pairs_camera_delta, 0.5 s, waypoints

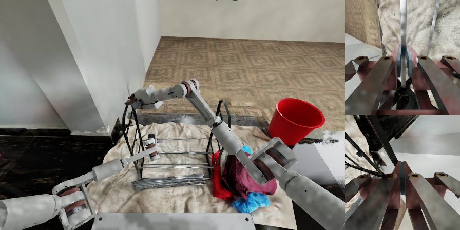R -201 -55 747, -71 7 70, -46 -80 -39, 0. L -115 165 1071, -2 12 99, 4 99 -12, 8. Base. Camera 1051, 0 -71 -71

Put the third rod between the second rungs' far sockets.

R: position x=+2 y=+4 z=+3 rotation rx=-0.8 ry=+1.1 rz=-1.3 | L: position x=+0 y=+2 z=+0 rotation rx=+0.0 ry=+0.1 rz=+0.3 grip=-8 | base forward=+0 left=+0 turn_left=+0.0
